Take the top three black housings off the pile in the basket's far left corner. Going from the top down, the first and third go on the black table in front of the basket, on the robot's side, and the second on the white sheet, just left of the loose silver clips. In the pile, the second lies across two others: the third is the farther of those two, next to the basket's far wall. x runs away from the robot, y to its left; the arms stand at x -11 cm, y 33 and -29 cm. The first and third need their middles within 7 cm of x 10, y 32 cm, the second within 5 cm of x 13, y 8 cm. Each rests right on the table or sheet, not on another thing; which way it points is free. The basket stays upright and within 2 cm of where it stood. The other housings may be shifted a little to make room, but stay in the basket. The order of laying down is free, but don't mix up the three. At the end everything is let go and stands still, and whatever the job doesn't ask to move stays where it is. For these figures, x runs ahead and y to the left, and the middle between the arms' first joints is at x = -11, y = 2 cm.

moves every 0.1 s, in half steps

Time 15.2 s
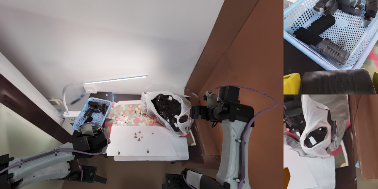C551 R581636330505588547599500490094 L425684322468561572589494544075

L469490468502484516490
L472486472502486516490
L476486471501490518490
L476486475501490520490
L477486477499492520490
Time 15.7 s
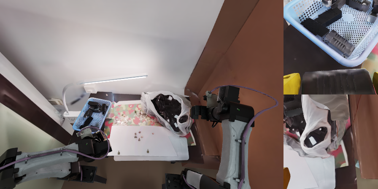C551 R581636330505588547599500490094 L425685317465561571586492550075

L477486477499492520490
L477484477499494520490
L477484479499496520490
L474484485497496523490
L474484489495498523490
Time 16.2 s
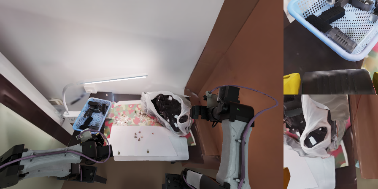C551 R581636330505588547599500490094 L425685314463560571585490552075

L475484491495498523490
L477482493495500523490
L477484493495500523490
L477484493493502523490
L477486493493502523490
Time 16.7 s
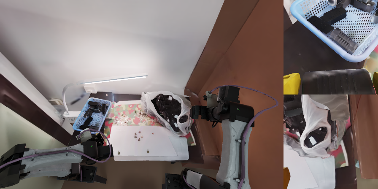C551 R581636330505588547599500490094 L425684314461560570584492553075

L477488493495502519490
L479490495496502517490
L483492496498502512490
L490494497499502508490
L496496501
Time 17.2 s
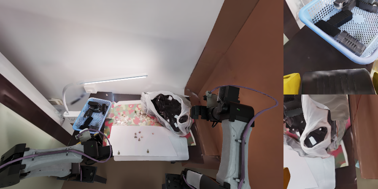C551 R581636330505588547599500490094 L422683313457559569585499553075

hold
hold
hold
L500518502
L500538502
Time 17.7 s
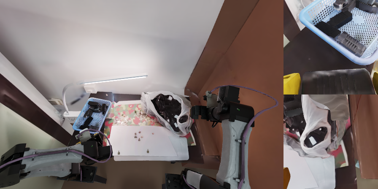C551 R581636330505588547599500490094 L422684313457558569585500552075

L500568500
L500586500
L504574501
L510564503503498490490
L513556504504498487490
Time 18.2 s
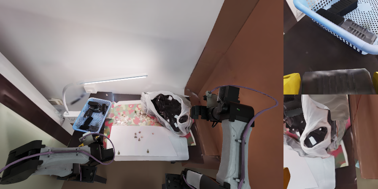C551 R581636330505588547599500490094 L421695313455557569585503552075

L508556503503498492490
L506550501503498492490
L506536501503498492490
L504532501503498492490
L500530500503498492490
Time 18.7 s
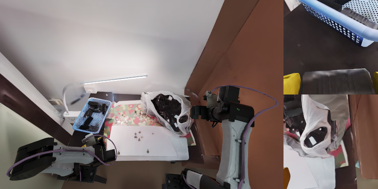C551 R581636330505588547599500490094 L422702314456557569585502552075

L498530498501498494490
L498530498
L498530498
L496528499
L496522499
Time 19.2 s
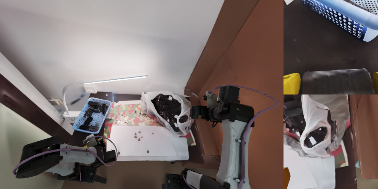C551 R581636330505588547599500490094 L423705314457557569585501552075

L496516499
L496512499
L494512497
L492512497
L492510497
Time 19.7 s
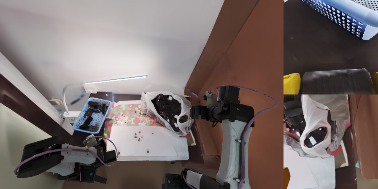C551 R581636330505588547599500490094 L423706314457558570585500552075

L494508497
L497506496
L497506496
L495506497
L495506497
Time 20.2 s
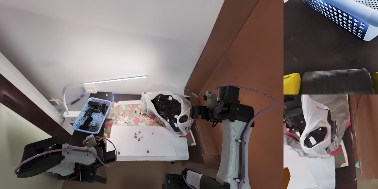C551 R581636330505588547599500490094 L423706314457557570585499552075

L497504496
L499506496
L499506496
L499504496
L499504496496500501518
L499504496496500501518
L499504496498500500513
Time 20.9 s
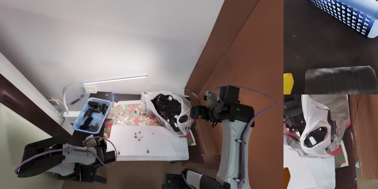C551 R581636330505588547599500490094 L422708313457558569585500553091

L502498502
L503494504
L503494504
L503494504
L503494504
L503494504
L503494504
L503494504
L503494504
L503496504
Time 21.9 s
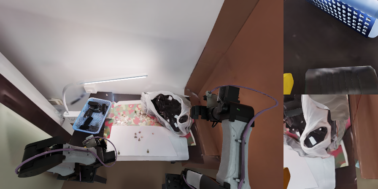C551 R581636330505588547599500490094 L422707313457558569585500553092

L502496502
hold
hold
hold
L500482500
L500464500
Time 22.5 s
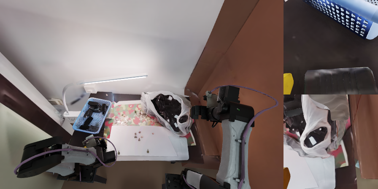C551 R581636330505588547599500490094 L422706314458558570585499553092

L500434500
L496412499
L487396496497500508500
L481392493496500513500
L469402506494504515500
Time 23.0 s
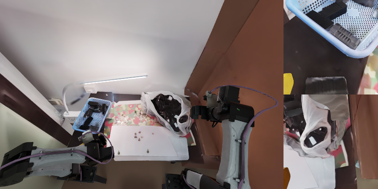C551 R581636330505588547599500490094 L425688315462559571585492552092

L463412521494510517500
L457442540494516517500
L461468556492524517500
L473488568494532517500
L485502577494540515500
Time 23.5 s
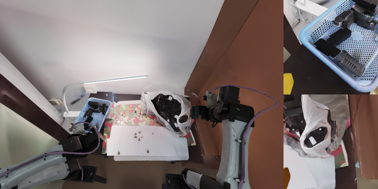C551 R581636330505588547599500490094 L414677322461558572586495550092

L500508589493552511500
L512506601495560507500
L528500587501556504500
L537496592506564501500
L540494597510570499500
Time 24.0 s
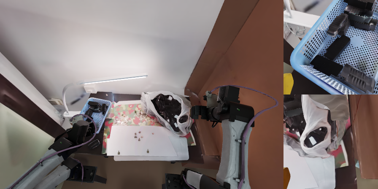C551 R581636330505588547599500490094 L409680334473562574595503532092

L527498605510570499495
L531496609514574500495
L538490614518580499494
L536484614524576499500
L534468598528564498500
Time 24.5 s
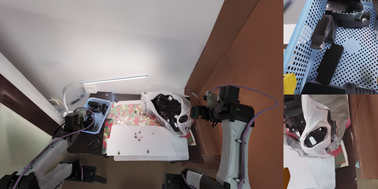C551 R581636330505588547599500490094 L407690347495570572600504503085

L533454594532550498500
L531444591534538497500
L522452584532528498500
L512460573528520496500
L509462563526516496500
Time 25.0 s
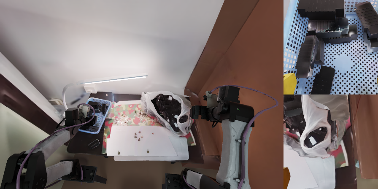C551 R581636330505588547599500490094 L409691356507568573599502488085

L508460559526514496500
L508458557526514498500
L506462556524514499500
L506462554524512499500
L505464552522512497500
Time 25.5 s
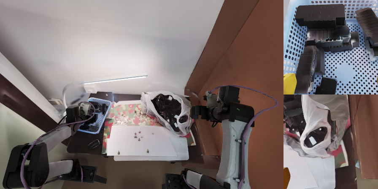C551 R581636330505588547599500490094 L409691361509567573599502486085

L506462546522510497500
L506462540522510497500
L505462536524510497500
L505462534522510497500
L507464533522510497500
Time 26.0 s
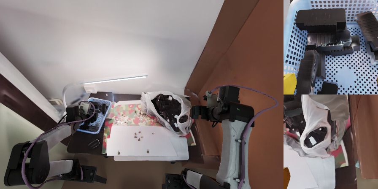C551 R581636330505588547599500490094 L409691362510566574599502485085

L506466531520510497500
L506466529520508497500
L504468526518506499500
L503476520514504500500
L502484512508502501500
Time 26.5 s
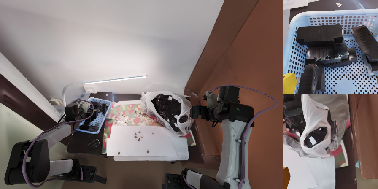C551 R581636330505588547599500490094 L410687365514560578598502481085

L499492506
hold
hold
L498504498
L498504498
L498504498
L500504498
L500504498
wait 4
L495504525
L493506551
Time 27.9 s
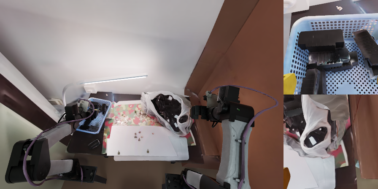C551 R581636330505588547599500490094 L410687368514560579598502481085

L491504568498498500500
L491498568
L492492556
L495492535
L496494529
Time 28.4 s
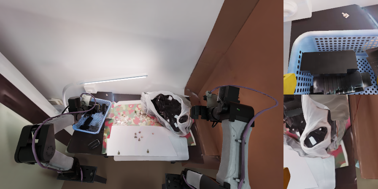C551 R581636330505588547599500490094 L409689378513562578598502481085

L496496527502500500500
L496496529
L495496525
L497498521
L495500521
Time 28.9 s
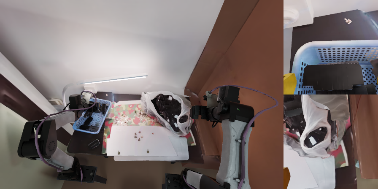C551 R581636330505588547599500490094 L408688383513561578598503481085

L495500519
L496500517
L497500510
L499500504
hold
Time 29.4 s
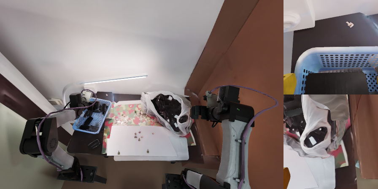C551 R581636330505588547599500490094 L408688386513561578598503481085

hold
L498510500496500499500
L498516500
L498522498494500499500
L499524496492500497500
L499522496494500497500
L499522496494500499500
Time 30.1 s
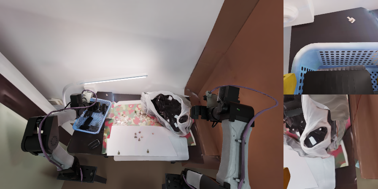C551 R581636330505588547599500490094 L408691386513563576598502482085

L499518496494500499500
L502514498
L502508498
L500506498
L500504498
L502504498
L502504498
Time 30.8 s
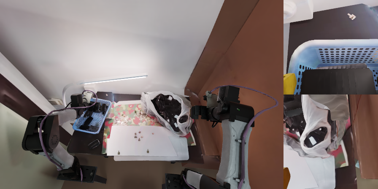C551 R581636330505588547599500490094 L408693386513564575598501482085

L502504498
L500504498
hold
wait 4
L500502500
L502502500500502498492
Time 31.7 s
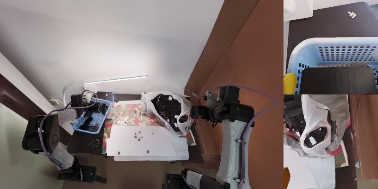C551 R581636330505588547599500490094 L407694386513565575598501482083

L502502500500502498492
L502500500500502500484
L502500500500500500484
L502500500500500500486
L502500500500500500492
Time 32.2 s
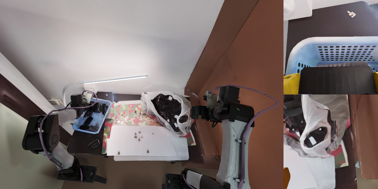C551 R581636330505588547599500490094 L407694385514565575598500481074

L502500500500500500492
L500474502506500501492
L501450504512500502490
L499426510521500503490
L500404514529500502490
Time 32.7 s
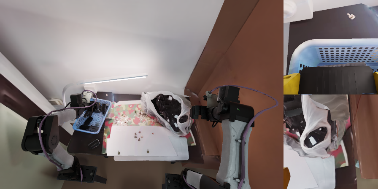C551 R581636330505588547599500490094 L407691386514564576598501481074

L500414514527500502490
L500436512521500503490
L499456510516500502490
L499464510514500502490
L499464510512500502490
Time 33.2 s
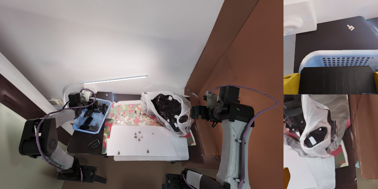C551 R581636330505588547599500490094 L407686386513560579598502481074

L501464508512500502490
L501466506512500500490
L501472506510500501490
L501484504506500501490
hold
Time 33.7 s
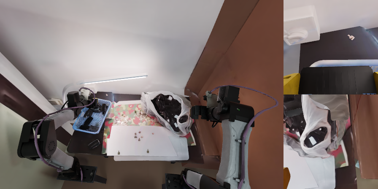C551 R581636330505588547599500490094 L407681388513555583598504482074

L500506498
L500506498
L500506498
L500506498
L500506498
L500506498
L500506498
L500506498
L500506498
L500506498
L498506498
L498506498
L500504498
L500504498
L500504498
L507504475498502498490
L515502451497504496490
L524498424497506492490
L529486415499508492490
